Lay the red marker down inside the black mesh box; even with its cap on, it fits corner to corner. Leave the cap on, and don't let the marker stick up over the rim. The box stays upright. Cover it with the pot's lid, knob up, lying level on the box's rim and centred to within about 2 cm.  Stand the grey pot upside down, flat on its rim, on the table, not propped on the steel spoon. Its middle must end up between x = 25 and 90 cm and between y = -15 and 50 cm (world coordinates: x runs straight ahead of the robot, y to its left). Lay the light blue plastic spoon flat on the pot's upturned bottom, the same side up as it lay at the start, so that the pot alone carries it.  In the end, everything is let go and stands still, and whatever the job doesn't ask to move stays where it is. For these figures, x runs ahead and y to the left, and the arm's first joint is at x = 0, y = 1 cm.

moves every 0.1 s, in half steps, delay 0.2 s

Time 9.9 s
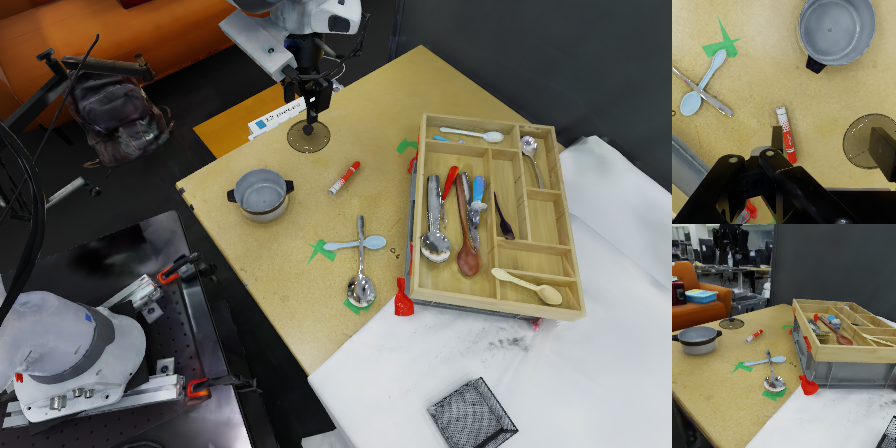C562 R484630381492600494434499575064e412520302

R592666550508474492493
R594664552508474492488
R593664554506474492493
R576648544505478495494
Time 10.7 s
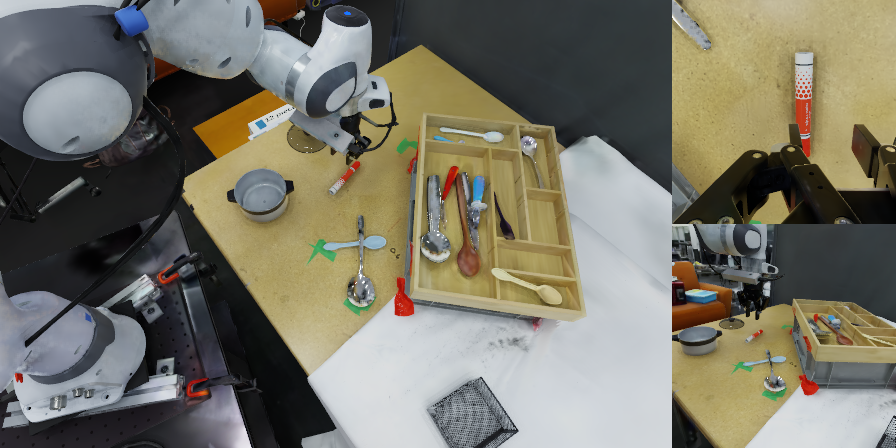C562 R502677392498600500421499562043e437541318

R508508498499494496500
R508496498499496496500
R508494498499496496500
R507496496
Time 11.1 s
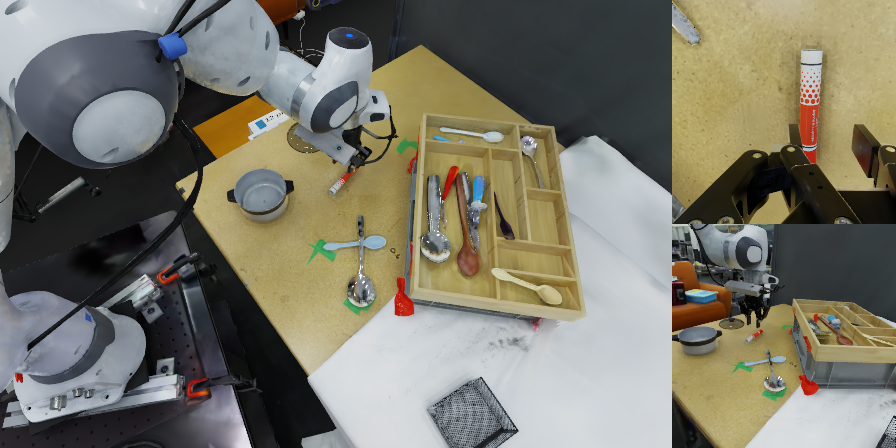C562 R502681392498600500421498561043e440545320

R505496495
R505496495
R503496497
R501496498
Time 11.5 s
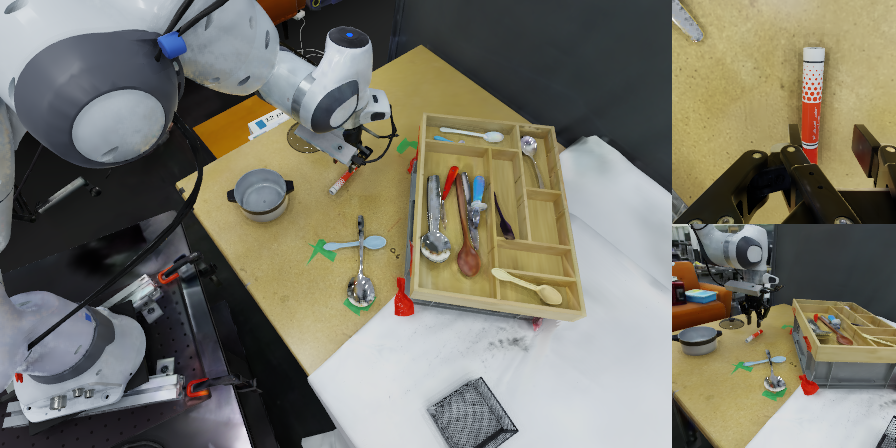C562 R503681392499600500420499560043e440545320

R499496498
R499496498
R499496498
R497498497
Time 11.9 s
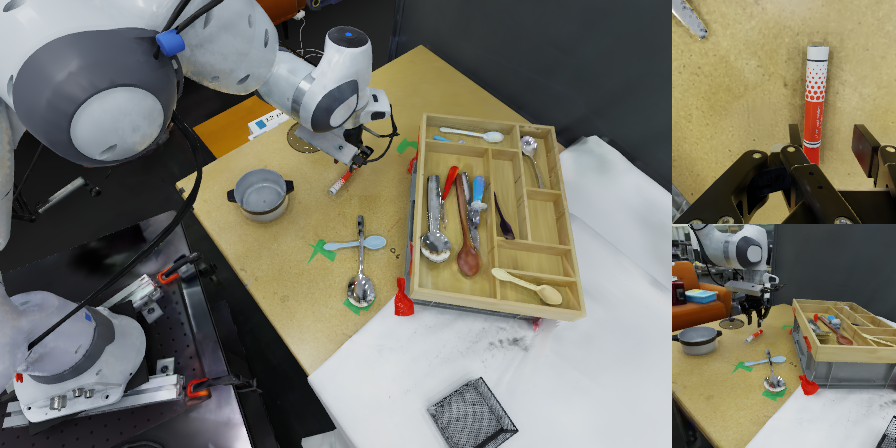C562 R503681392500600500420500560043e440545320

R497498497
R497500497
R495500497
R495500497
R495500497
R497500497
R497500497
hold
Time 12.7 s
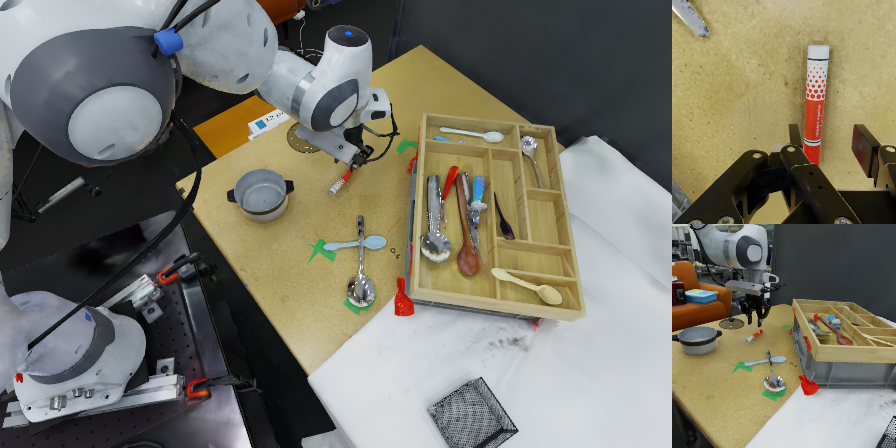C562 R503681392500600500420500560043e440545320

hold
hold
hold
hold
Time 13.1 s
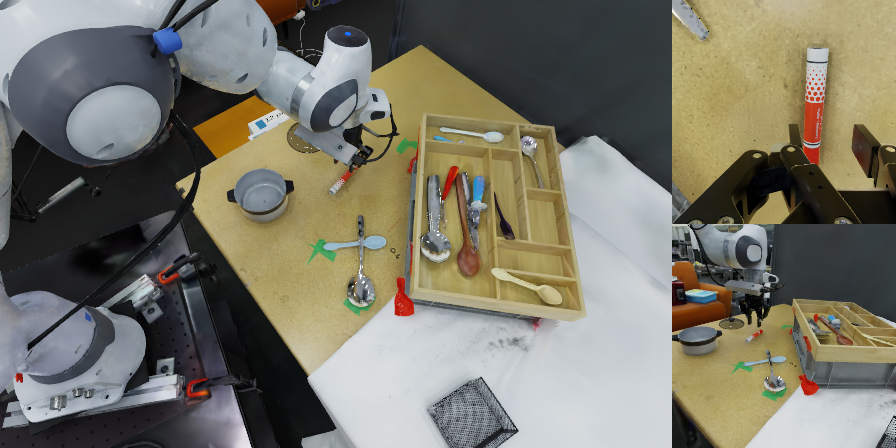C562 R503681391500600500420500560043e440545320

R506512507
R513522511
R513540511
R513560511
R516572512
R517580516
R514570513
R507556511
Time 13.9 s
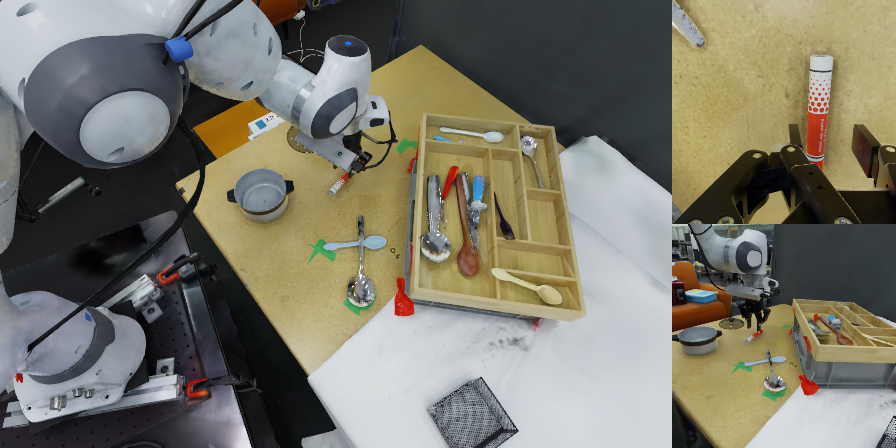C562 R503687390499600499420500560043e441548321

R507538513
R510524514
R512516513
R512512513
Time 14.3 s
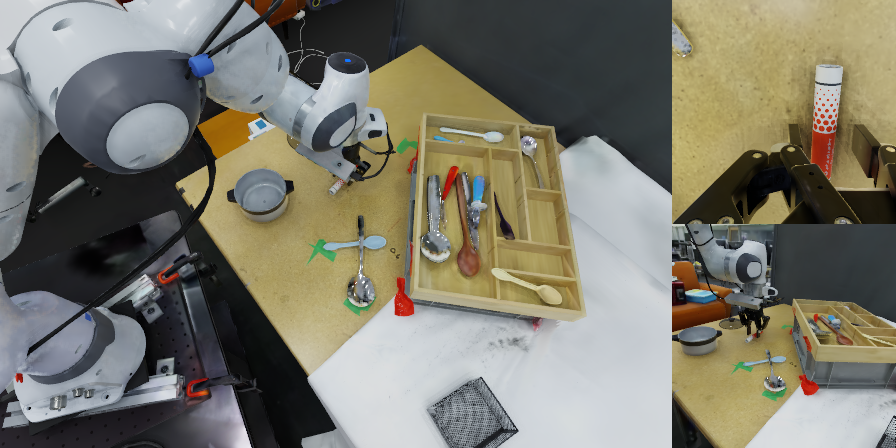C562 R502693389499600499420499560043e443551322

R512512513
R512512513
R509512512500502500460
R506510507500504500460
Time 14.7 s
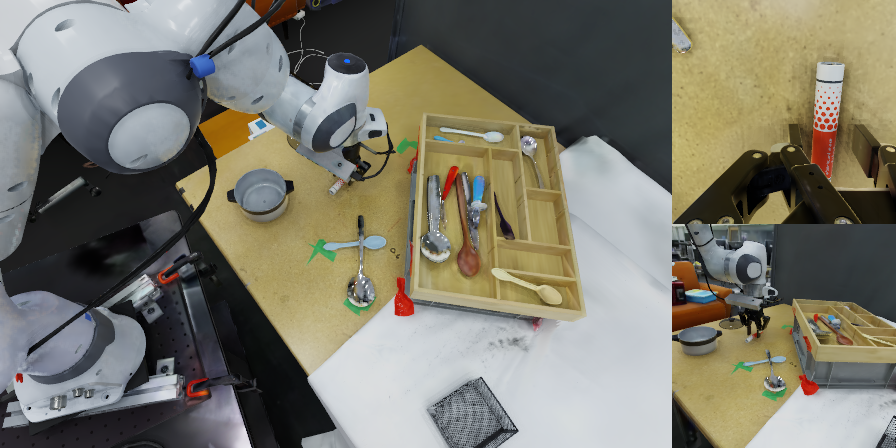C562 R503693390499600500420500559043e443552323

R503506503500504500461
R500500500500502500471
R489480488500502500481
R477462475500502500484
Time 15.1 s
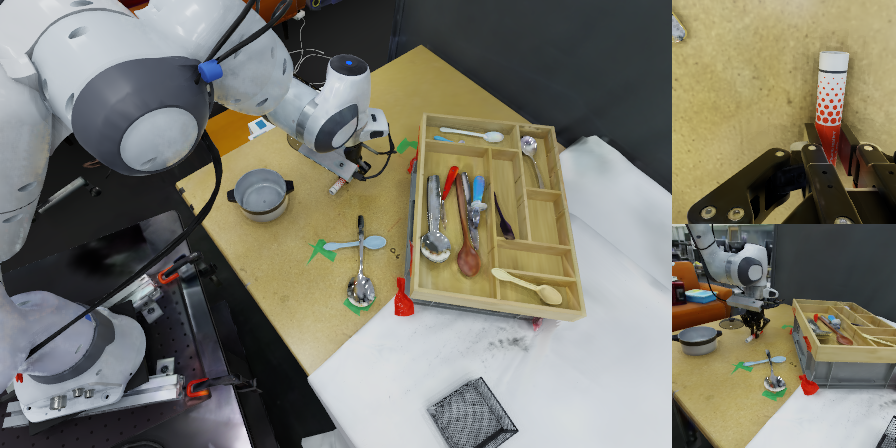C562 R504694392500600500420500560017e444553323

R481418466500500500484
R484374455500498500484
R497332426500496500490
R502308398499492502490
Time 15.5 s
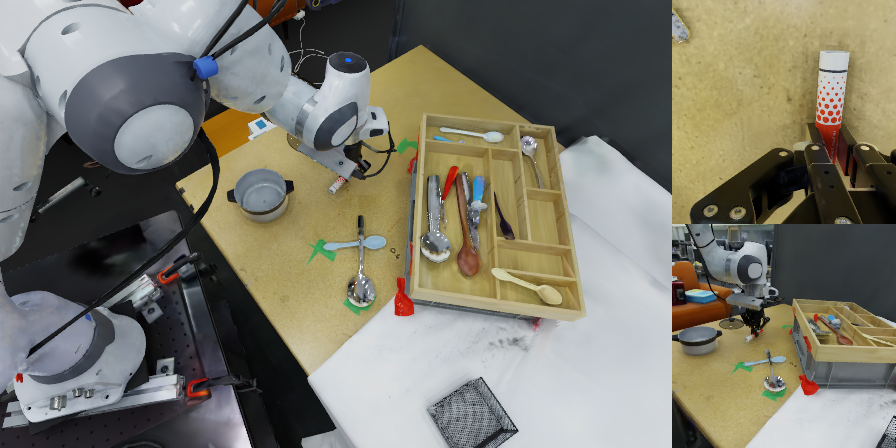C562 R505690391501600500420501560017e442549321

R506300372500488506490
R504304358500486508490
R507324345500486508490
R509344338500484506490
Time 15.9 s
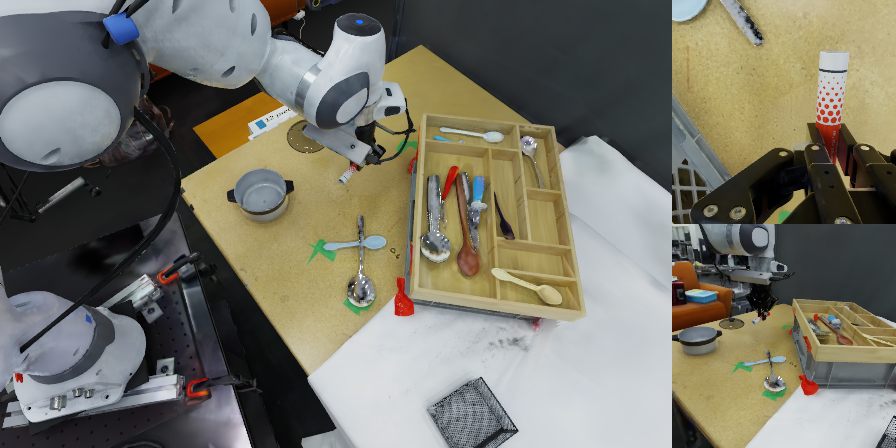C562 R512663379503600500419502559017e435536311

R520378331500484506490
R529406327502482506490
R542440320502482508490
R553466315502482508490
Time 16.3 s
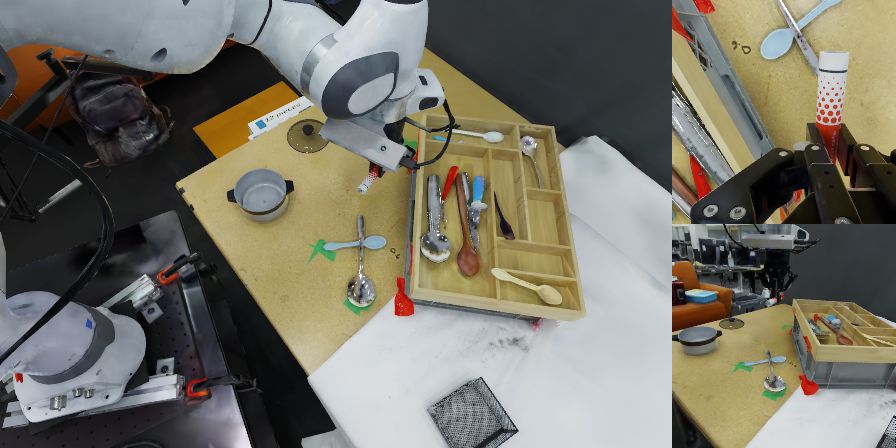C562 R521642355503600498416503554017e428526299

R554484310504484507490
R552494313504484507490
R555494316503484505490
R561494321505482505490
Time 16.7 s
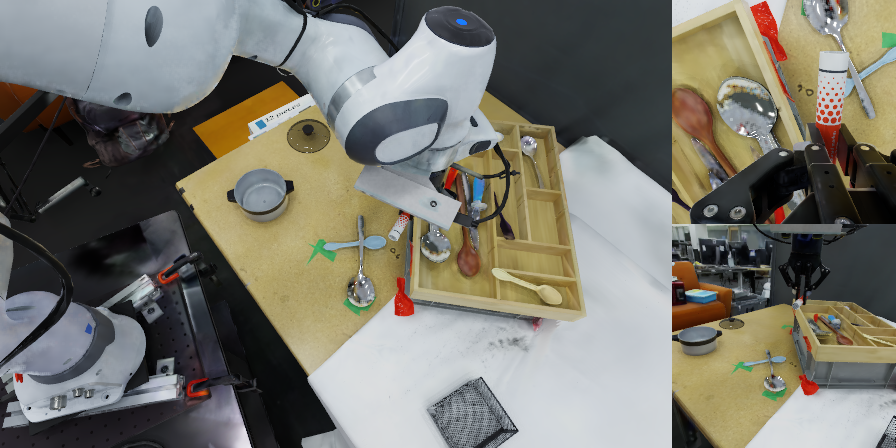C562 R533639326502600498413503550017e428524291

R568502327505482505490
R575512329506482507490
R576538331506482507490
R575560336508482506490
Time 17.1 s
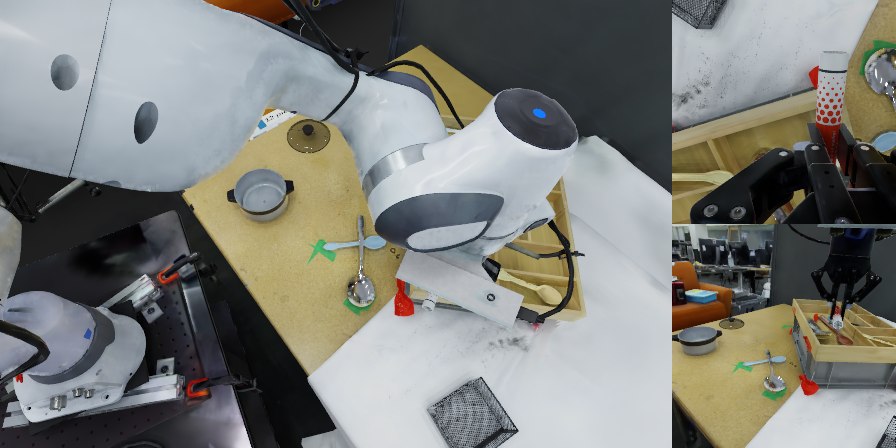C562 R543639296502600496411504545016e432526284

R570590347508482506490
R568612356507482504490
R565628371509484502490
R565638384508484500490
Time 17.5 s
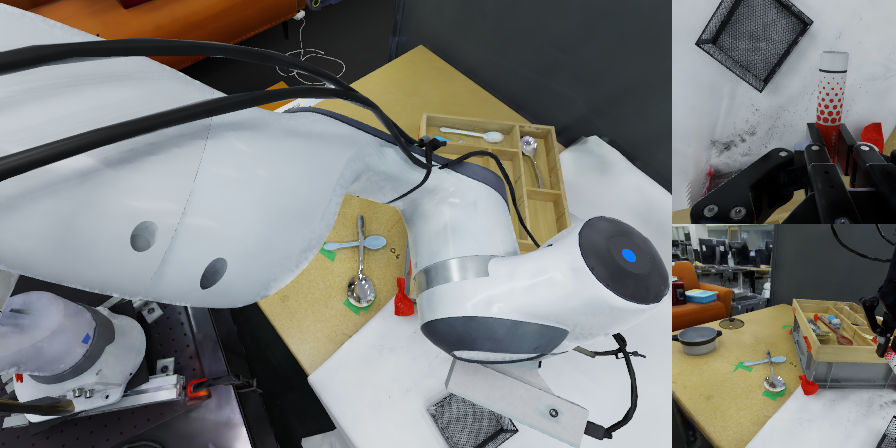C562 R552649269500600496408501539016e443534277

R555624417508486500490
R545608445508490500490
R525574479508492498490
R508546500508494498490
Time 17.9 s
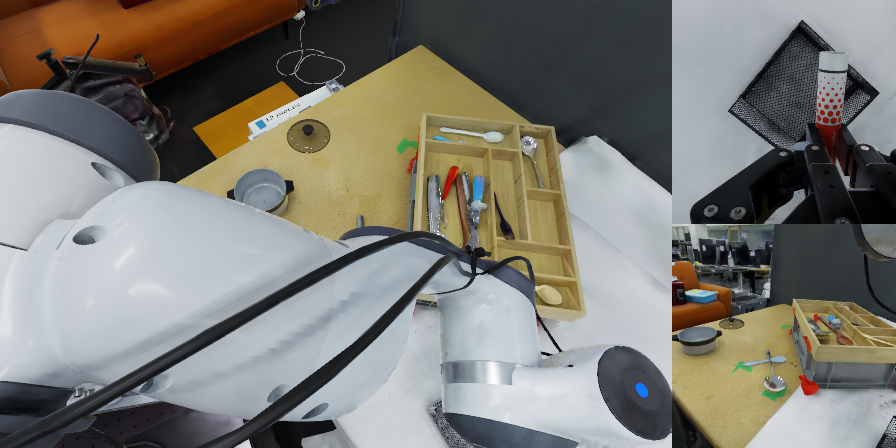C562 R558669252498600496406500535016e453546270

R503518510508494498490
R499500511508494498490
R501492510507494496490
R501490510507496496490
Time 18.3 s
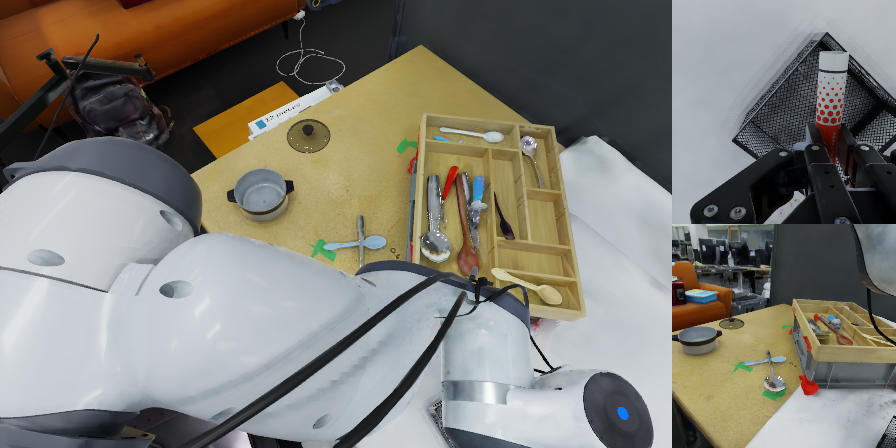C562 R559676251498600496406500534016e457552269

R499492511508496498490
R497492511508496498490
R496492509508496498490
R496492507506498498490
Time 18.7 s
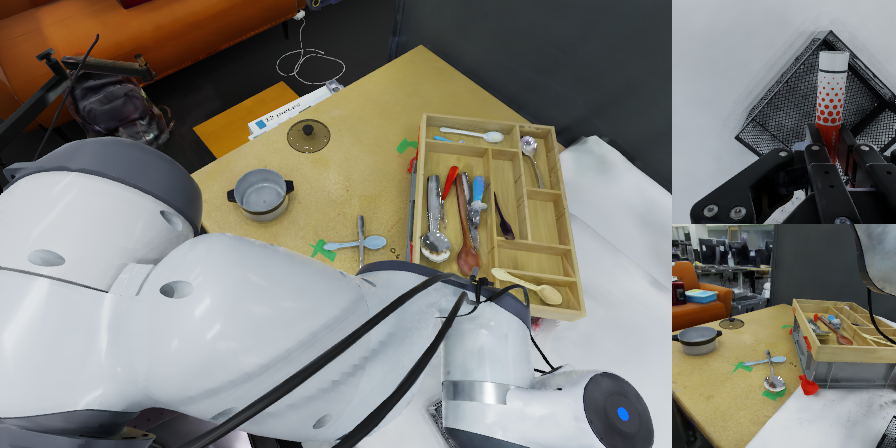C562 R560676251499600497406500533016e457552269

R495492503
R492494502
R492496502
R490500503
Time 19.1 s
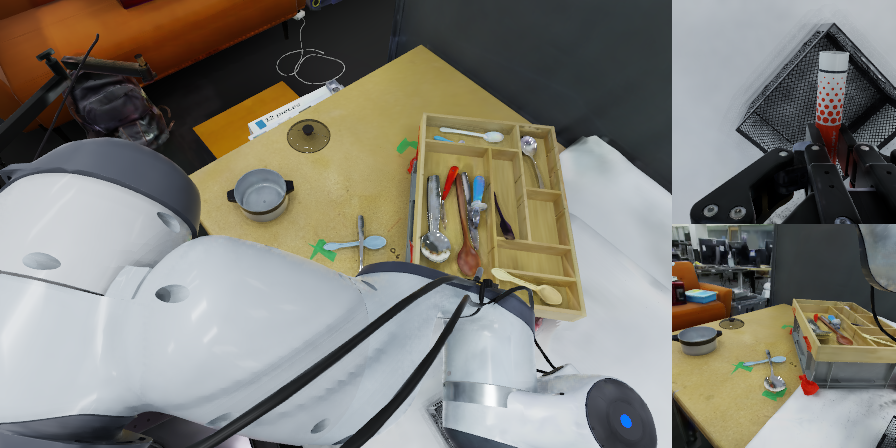C562 R561675252500600500405500532016e457551268

R492502502
R496502501
hold
hold
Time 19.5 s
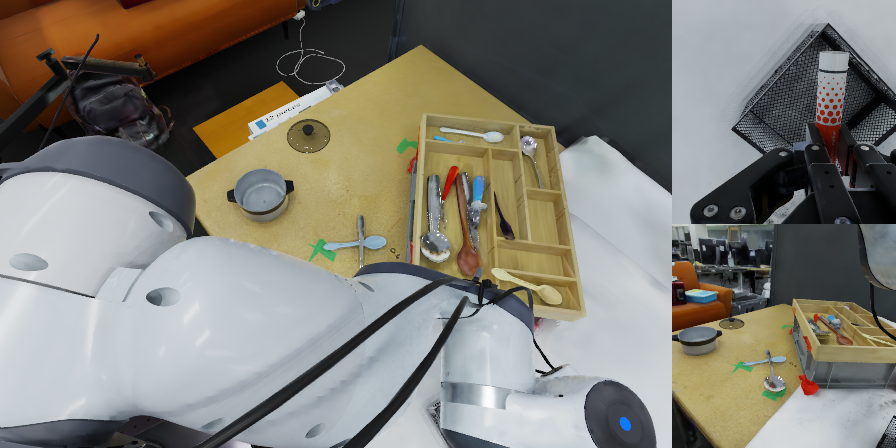C562 R559675252500600500405500532016e456551268

hold
R507504496
R511506493
R512516491
R513526488
R514538490
R516550492
R517558494
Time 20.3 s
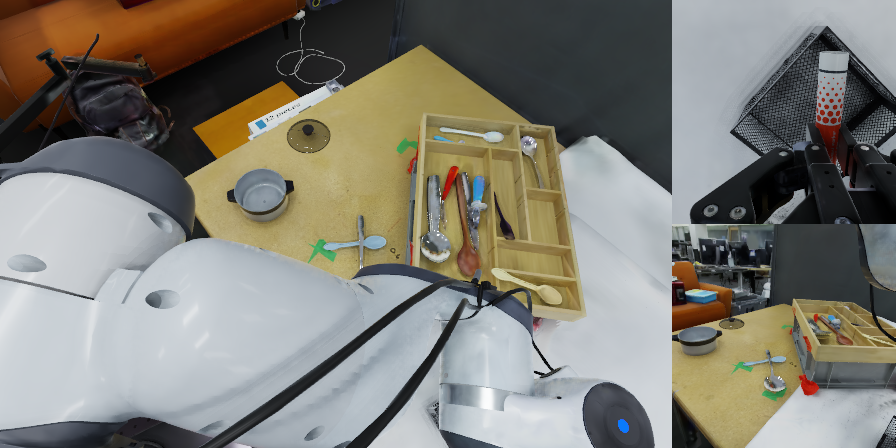C562 R559675251500600500406500533016e456551268

R517562495
R519562495
R519562495
R519556495
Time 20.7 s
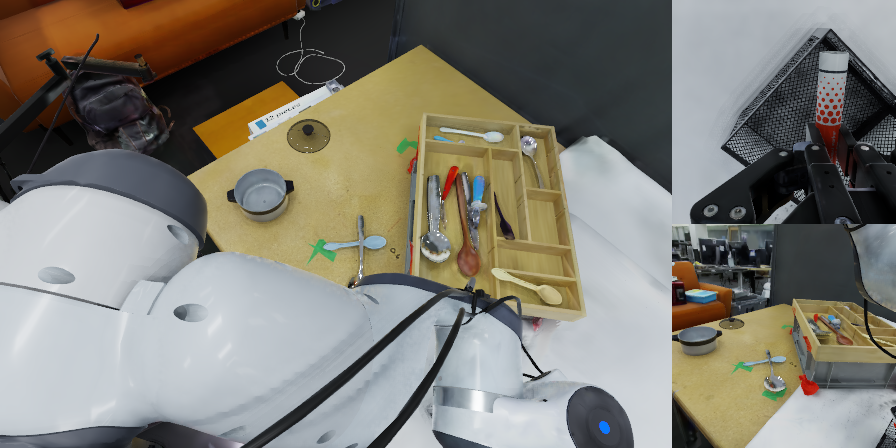C562 R558682251499600500406499533016e458554267

R517552495
R513540495
R509532496
R509522496
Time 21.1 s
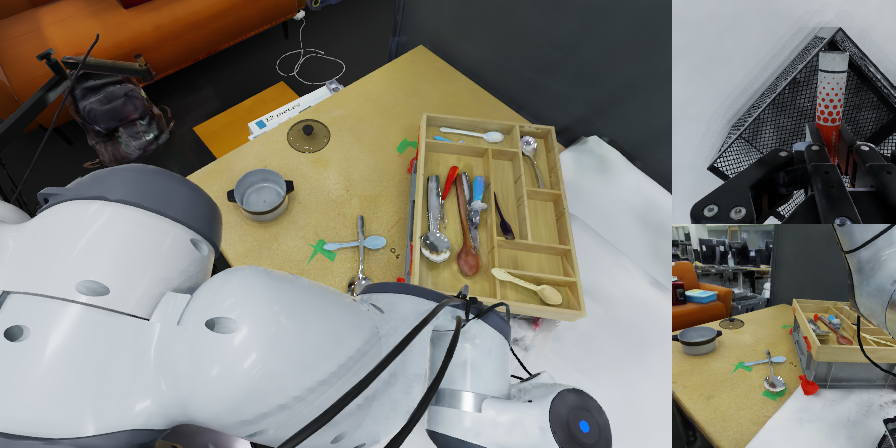C562 R558688252499600500406499533016e460557267

R511516495
R511514495
R511514495
R511514495
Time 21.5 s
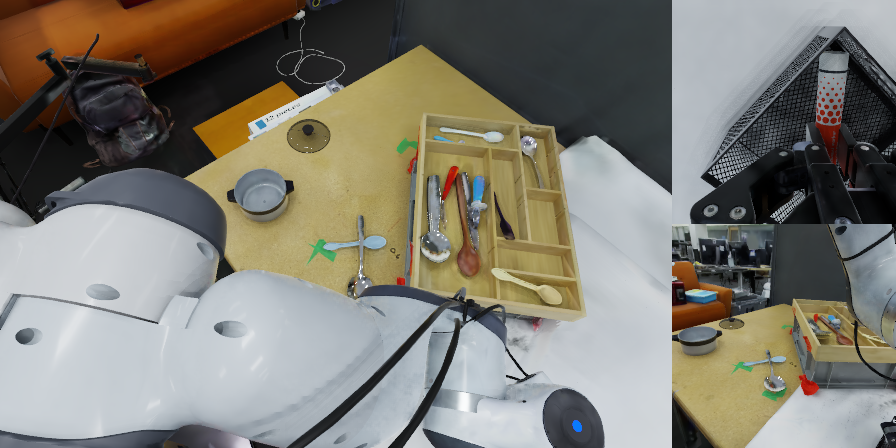C562 R558690251500600500406500533016e460558267

R511514495
R511512495
R512510497
R510506497
R508502498
hold
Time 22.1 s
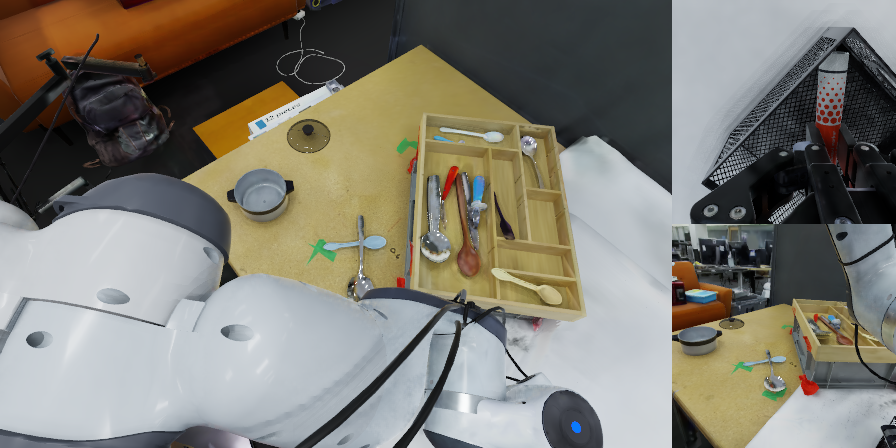C562 R559691251500600500406500533016e461560267

hold
R496498499
R494498500
R494498500
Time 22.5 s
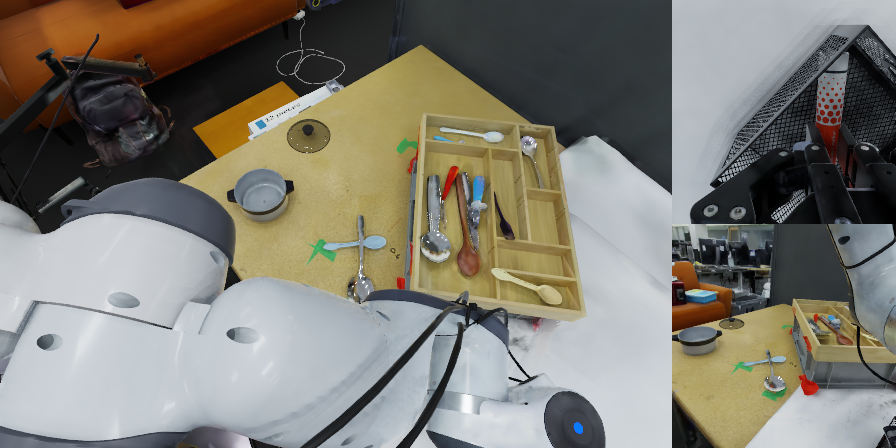C562 R560691251500600500405500532016e461561267

R494498500
R494498500
R494498500
R494498502
R494498502
R496498501
R496498501
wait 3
R498498501500502500515
R498496501500502500515
R498496501500502500515
R498496501500502500507
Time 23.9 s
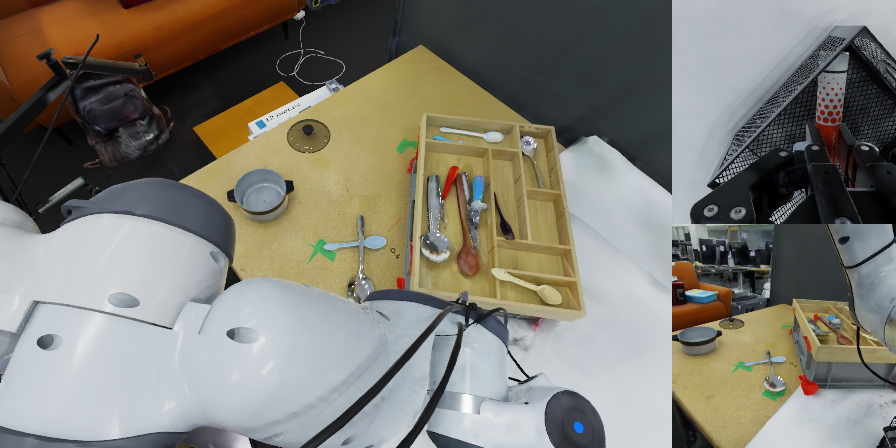C562 R560692251500600500405500532025e461560267

R486484502
R472472505
R470438506
R474406505
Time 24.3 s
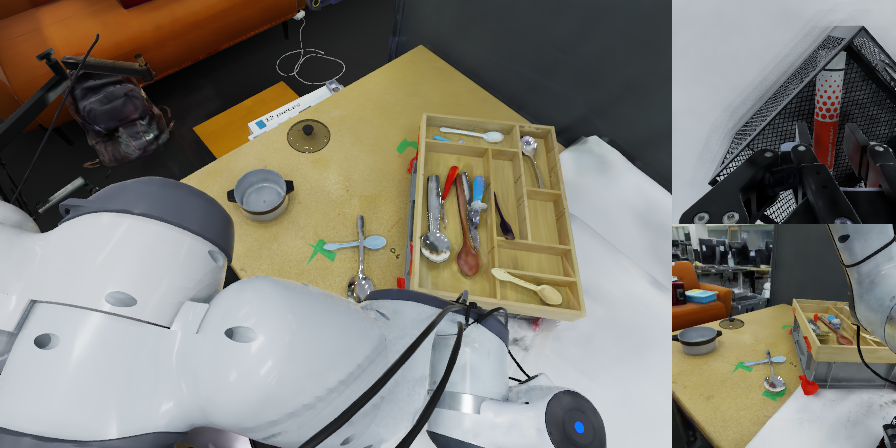C562 R559690251500600500405500532032e460558267

R472378511
R467362517
R435374550500502500509
R403390581500502500509
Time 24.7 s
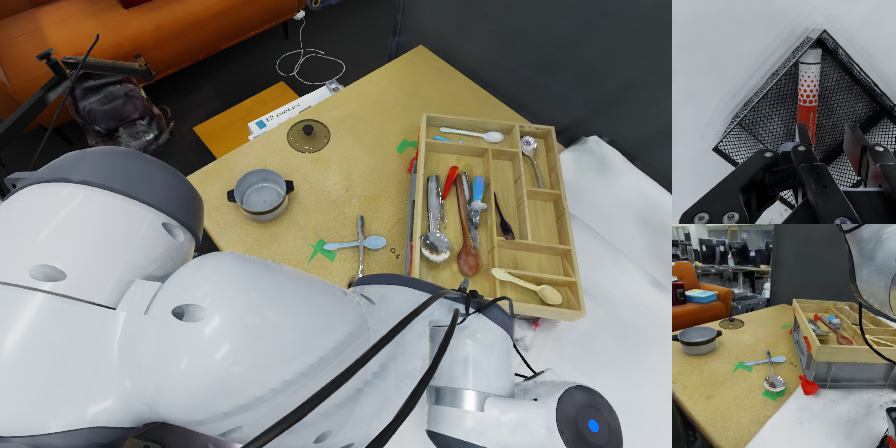C562 R557676251500600500405500532032e454549268

R375408607500502500514
R360418619498502501507
R362426627498502499511
R369430632499502496506
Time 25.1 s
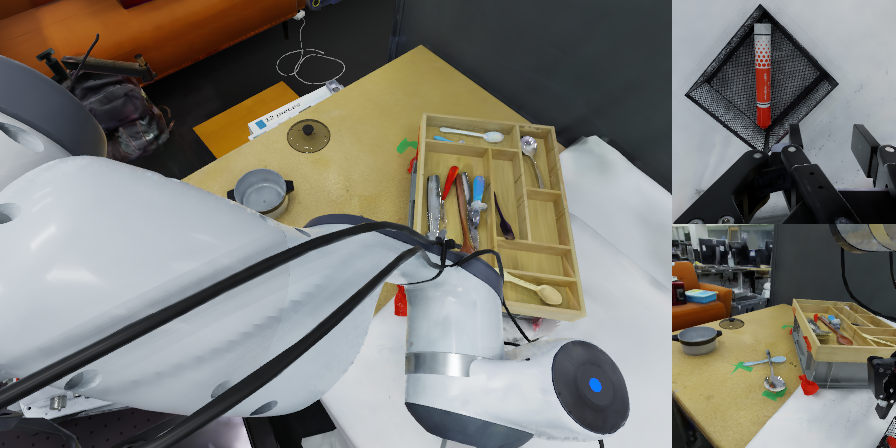C562 R543661264498600501405498532048e442534273

R383442638498504494507
R395452645498504492500
R410468654498504492500
R424478660500504492500
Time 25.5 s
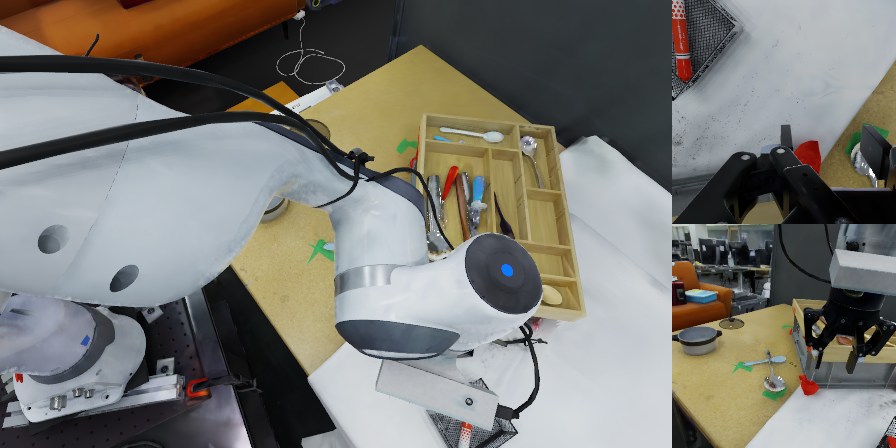C562 R525652285496600500405496532057e427523280

R432486665500504492500
R434492666500504492500
R436494668500504492500
R437494670500504492500
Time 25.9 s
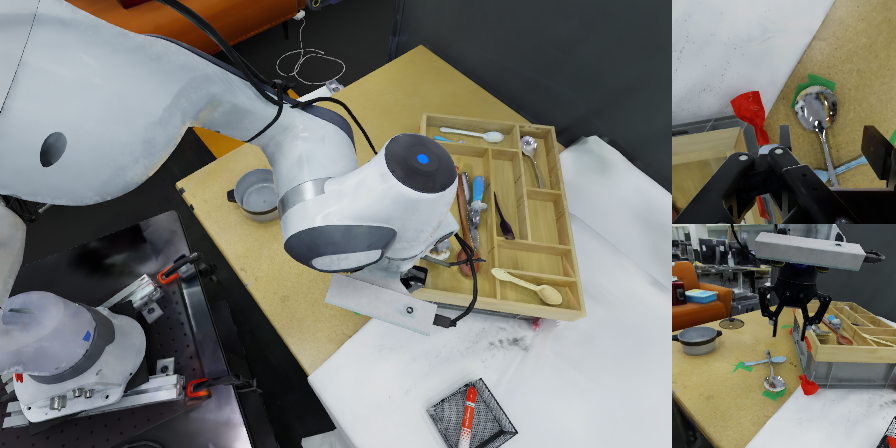C562 R511650310496600499405497532057e418518286

R439492671502504491500
R441492670502504493500
R442492672502504493500
R442492674502504493500
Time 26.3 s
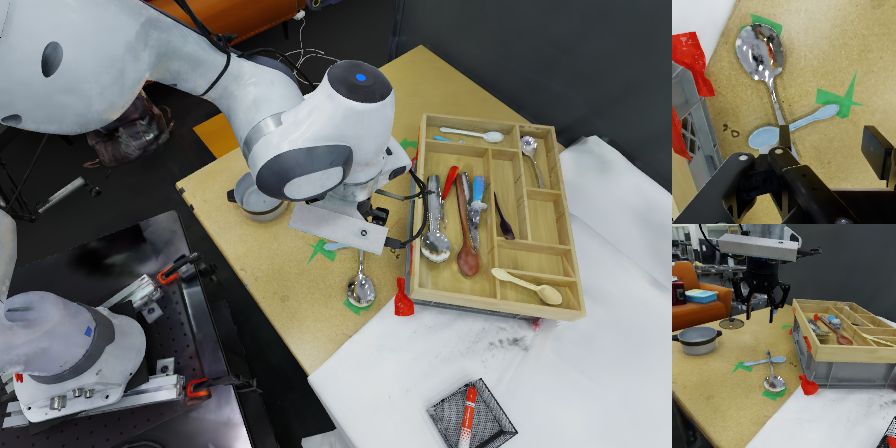C562 R498650336497600499405497532057e413517291

R451494682502504493500
R458496693505504495500
R468508703505504497500
R476522709506504498500
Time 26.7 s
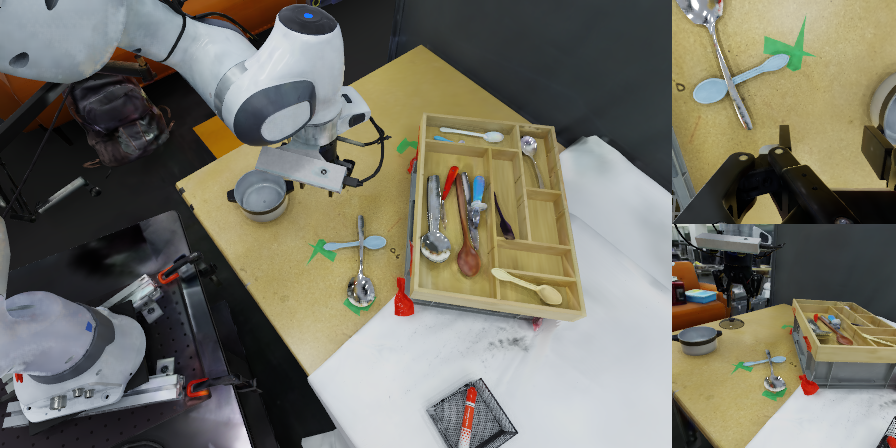C562 R486649360499600498405500532057e412518296

R484542709
R491558709
R502576706
R513588706501504504500
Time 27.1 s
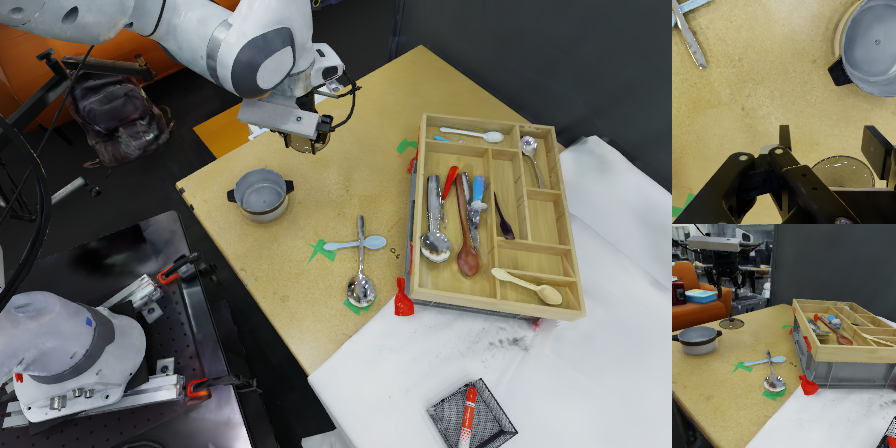C562 R478652386501600499405502531057e418523305

R522596701501506504500
R529602697501506502500
R531606666501506502500
R532608636
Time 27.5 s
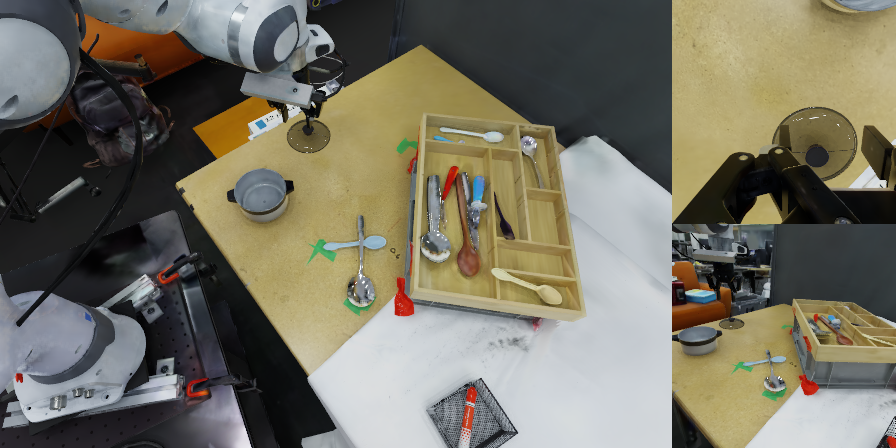C562 R475662412500600500405500531057e428536319

R528594584
R524576543
R522550521
R522526515
